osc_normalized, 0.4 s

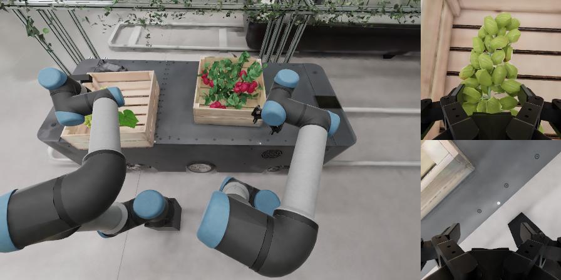R 331 -254 142, 0 1 -100, -69 -72 0, 85. L 451 548 152, 41 5 -91, 12 -99 0, 72. Camera -151 9 832, 51 -2 -86, 0 -100 2

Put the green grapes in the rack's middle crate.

[0.000, 0.000, 0.000, 0.000, 0.000, 0.000, -1.00, 0.001, 0.000, 0.117, 0.000, 0.000, 0.000, 0.25]
